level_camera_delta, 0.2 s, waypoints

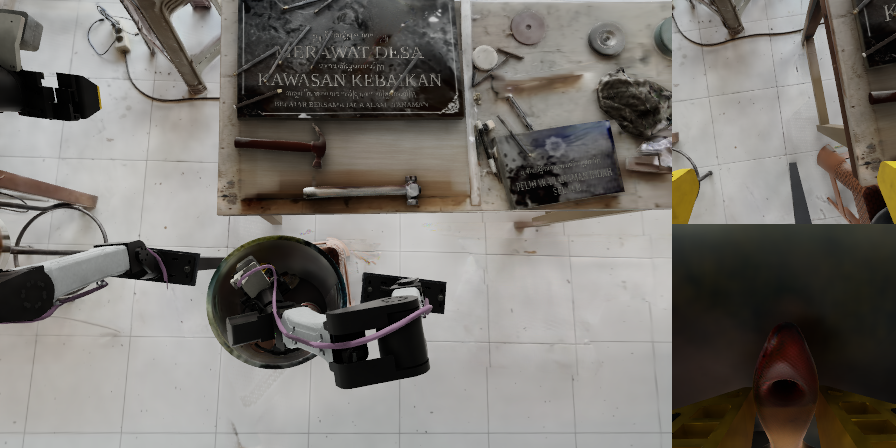R -161 805 -31, -41 70 58, 81 -1 59, 30. L -420 500 267, 7 89 45, 99 -2 -12, 94. Camera 817, 4 99 11, 100 -4 0

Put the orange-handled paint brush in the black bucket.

R501512501499500500470 L500500500500502501501
